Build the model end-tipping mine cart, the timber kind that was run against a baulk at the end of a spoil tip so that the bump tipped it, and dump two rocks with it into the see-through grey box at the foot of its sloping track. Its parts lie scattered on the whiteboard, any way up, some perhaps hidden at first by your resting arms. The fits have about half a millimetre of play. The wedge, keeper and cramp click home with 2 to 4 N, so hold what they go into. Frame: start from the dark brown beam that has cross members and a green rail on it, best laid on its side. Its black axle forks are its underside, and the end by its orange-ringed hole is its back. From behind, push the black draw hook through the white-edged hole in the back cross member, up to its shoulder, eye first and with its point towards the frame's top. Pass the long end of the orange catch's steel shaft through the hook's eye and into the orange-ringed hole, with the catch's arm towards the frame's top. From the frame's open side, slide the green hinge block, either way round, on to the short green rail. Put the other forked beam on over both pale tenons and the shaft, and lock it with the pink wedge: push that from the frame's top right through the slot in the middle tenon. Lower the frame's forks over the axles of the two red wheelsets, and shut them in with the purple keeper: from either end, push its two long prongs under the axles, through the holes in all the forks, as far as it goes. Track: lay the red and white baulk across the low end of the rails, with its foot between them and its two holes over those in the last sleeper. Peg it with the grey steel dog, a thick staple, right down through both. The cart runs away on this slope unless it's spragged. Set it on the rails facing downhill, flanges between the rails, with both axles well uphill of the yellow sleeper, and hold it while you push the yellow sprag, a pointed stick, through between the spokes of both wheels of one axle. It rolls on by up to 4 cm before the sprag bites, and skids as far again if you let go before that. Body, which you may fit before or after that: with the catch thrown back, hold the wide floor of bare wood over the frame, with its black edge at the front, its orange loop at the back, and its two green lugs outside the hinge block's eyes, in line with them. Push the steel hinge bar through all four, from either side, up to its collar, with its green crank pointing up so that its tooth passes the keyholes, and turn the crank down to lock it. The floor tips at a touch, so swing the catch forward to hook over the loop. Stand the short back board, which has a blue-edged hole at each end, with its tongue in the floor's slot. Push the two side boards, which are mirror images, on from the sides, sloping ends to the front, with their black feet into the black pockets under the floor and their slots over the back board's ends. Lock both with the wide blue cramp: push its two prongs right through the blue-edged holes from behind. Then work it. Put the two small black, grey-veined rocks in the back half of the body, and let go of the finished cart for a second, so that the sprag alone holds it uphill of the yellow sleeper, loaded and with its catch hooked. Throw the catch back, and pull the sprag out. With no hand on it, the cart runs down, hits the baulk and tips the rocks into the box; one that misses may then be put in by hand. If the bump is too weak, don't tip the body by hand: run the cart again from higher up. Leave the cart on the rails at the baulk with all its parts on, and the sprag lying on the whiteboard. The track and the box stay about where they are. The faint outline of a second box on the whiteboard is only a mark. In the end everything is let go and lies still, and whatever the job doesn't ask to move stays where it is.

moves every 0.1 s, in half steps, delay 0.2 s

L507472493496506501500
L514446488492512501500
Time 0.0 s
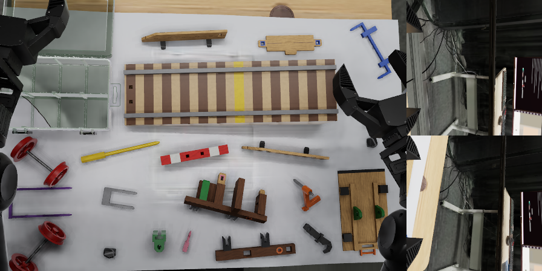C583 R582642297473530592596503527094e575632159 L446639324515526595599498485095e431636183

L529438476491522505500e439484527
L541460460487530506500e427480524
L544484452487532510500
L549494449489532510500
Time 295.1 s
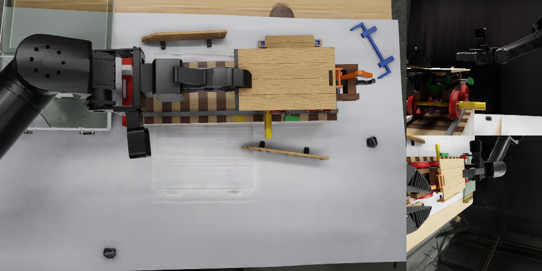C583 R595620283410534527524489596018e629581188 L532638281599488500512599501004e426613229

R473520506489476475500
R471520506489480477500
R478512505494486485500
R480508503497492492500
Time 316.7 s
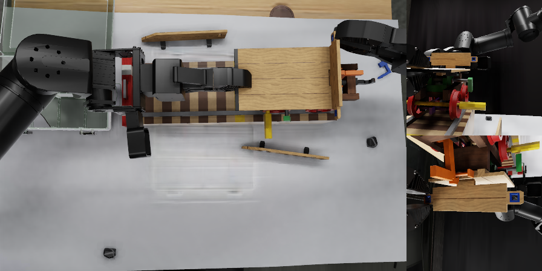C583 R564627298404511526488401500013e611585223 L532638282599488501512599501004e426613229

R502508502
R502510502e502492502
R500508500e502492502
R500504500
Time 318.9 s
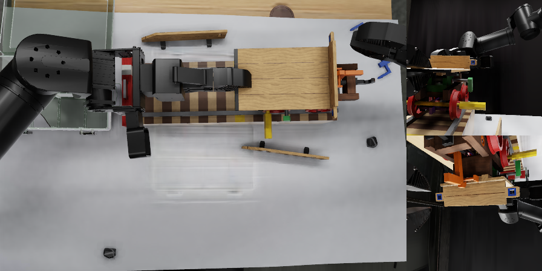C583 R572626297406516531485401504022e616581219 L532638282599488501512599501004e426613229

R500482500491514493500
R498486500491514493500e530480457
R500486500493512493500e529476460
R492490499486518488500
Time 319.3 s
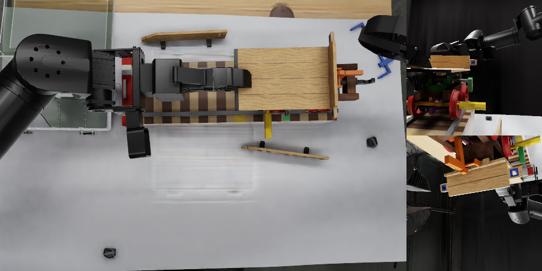C583 R573621298411521540482402511022e622579210 L532638282599488501512599501004e426613229

R486480504482526488500
R481486497478526489500
R475488495478524489500
R471486498481526491500
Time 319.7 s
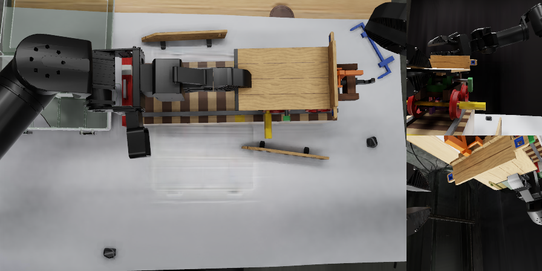C583 R572618301422534552477406527022e628572199 L532638282599488501512599501004e426613229

R472486500481526491500
R467490498479524493500
R466488503479526495500
R464484505479526495500
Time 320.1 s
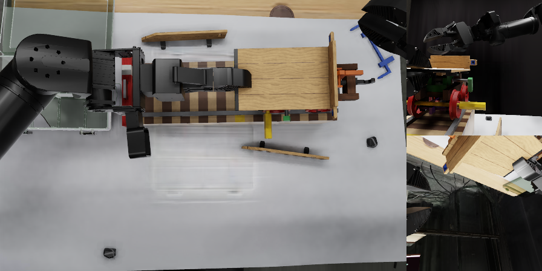C583 R568616302436548560478414546022e631565190 L532638282599488501512599501004e426613229

R462484505479526497500
R463486507480526499500
R458488506480524499500
R455490508478524501500
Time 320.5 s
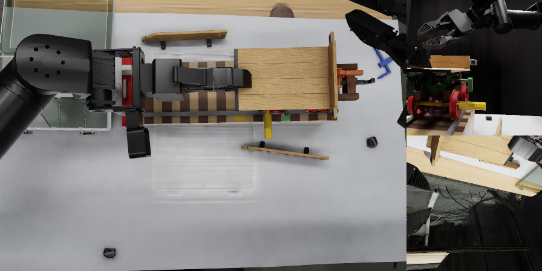C583 R563615304452560564488424563022e631564191 L532638282599488501512599501004e426613229

R451492509476524503500
R449498511476522505500
R447500511476522505500
R445508512473520508500
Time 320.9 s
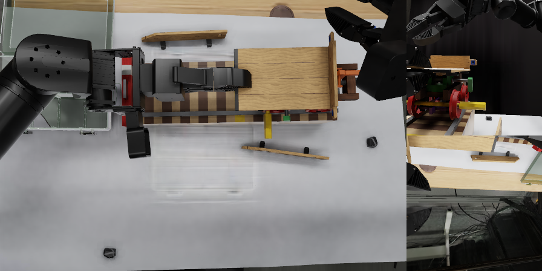C583 R554616306464573559504439579022e626570203 L532638282599488501512599501004e426613229

R439512512471516510500
R444524516469512510500e448540576
R441532514469508512500e443538568
R465524509481506509500
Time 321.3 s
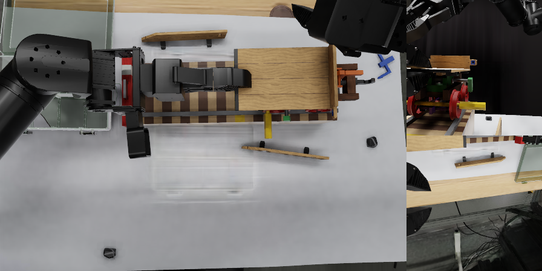C583 R544620308465581547515455588022e619575216 L532638282599488501512599501004e426613229

R469528506483500506500
R459540508477494509500
R460538505479494509500
R467542507481494507500
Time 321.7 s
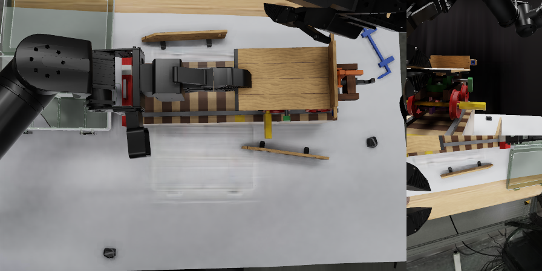C583 R535627310459585534518471594022e611580225 L532638282599488501512599501004e426613229

R460548503479488507500
R462550501478488505500
R468552504482486504500
R464556503484484504500
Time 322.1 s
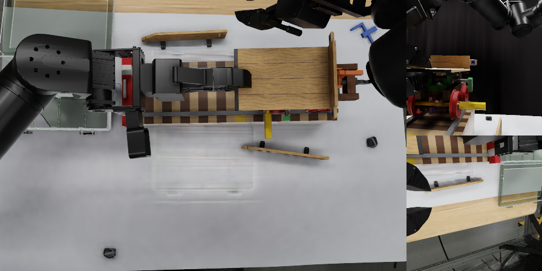C583 R527636310454587518512486598022e604583231 L532638282599488501512599501004e426613229

R466564501484484504500
R467562498488484504500
R475558497490488501500
R477550497492492501500
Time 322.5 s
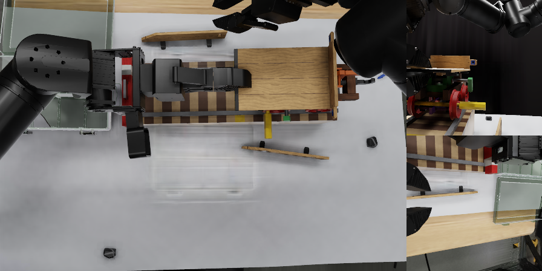C583 R519647311449586504500495600022e596587236 L532638282599488501512599501004e426613229

R482538498494494501500
R490526497496496501500
R492520497
R492520497498498500500
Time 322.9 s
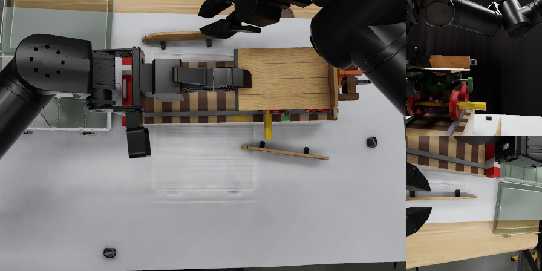C583 R515655310449586498495499600022e590589238 L532638282599488501512599501004e426613229

R490520497
R492518497
R494516497498498500500
R494516497
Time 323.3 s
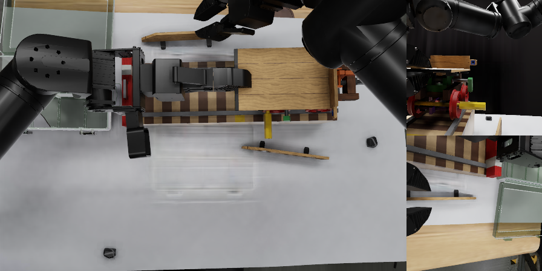C583 R514658310448586497494499600022e588591238 L532638282599488501512599501004e426613229

R494516497
R494512497
R498506498
hold
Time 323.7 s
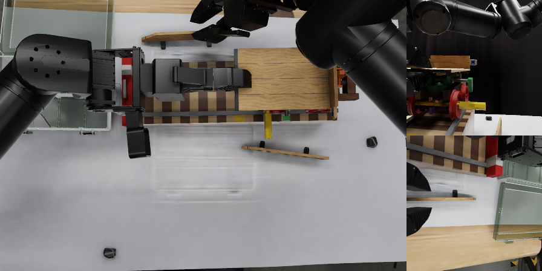C583 R512661310448585496493500600022e586592239 L532638282599488501512599501004e426613229

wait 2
R494514497
R487524496
R485528494500500498500
R492516497
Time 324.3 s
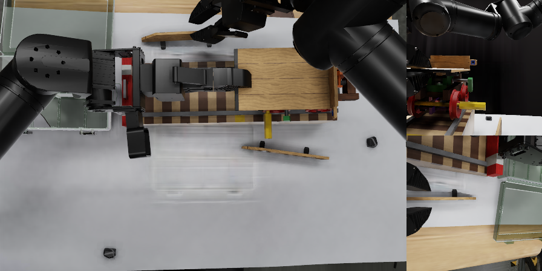C583 R511663310448585496493500600022e585592239 L532638282599488501512599501004e426613229

R494510499
R494512501
R492514499
R492514497
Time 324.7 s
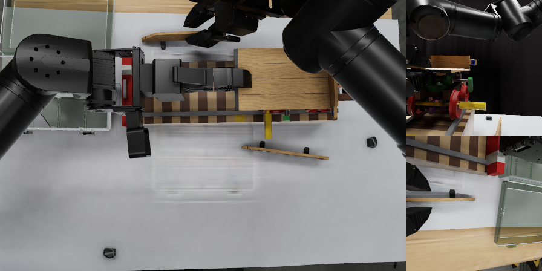C583 R509666310449586497493500600022e583594239 L532638282599488501512599501004e426613229

R494514499
R496512499
R496508499
R498504498500500500477
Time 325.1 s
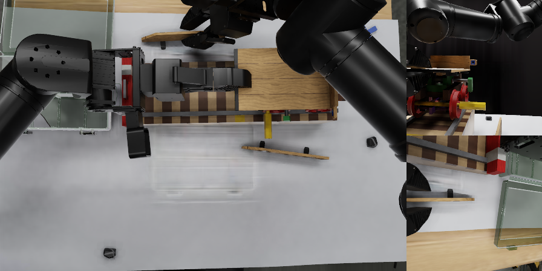C583 R508668309449586497493500600022e582595239 L532638282599488501512599501004e426613229

R498502498500500500477
R500502500500500500484
hold
hold
